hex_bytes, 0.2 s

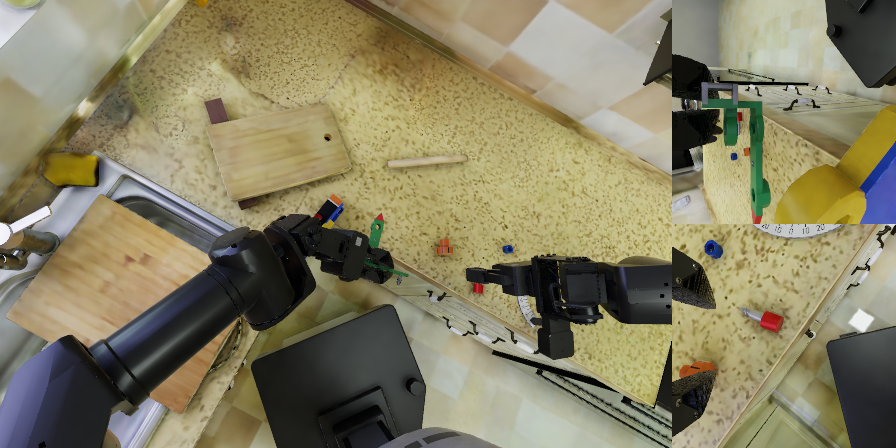R 437 726 49, -5 98 17, -99 -2 -13, 62. L 202 667 42, 75 64 -16, 25 -6 97, 6. Camera 799, 14 97 19, 99 -14 0

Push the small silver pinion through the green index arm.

84A7887F68317E07F9513800800800800800800FFF
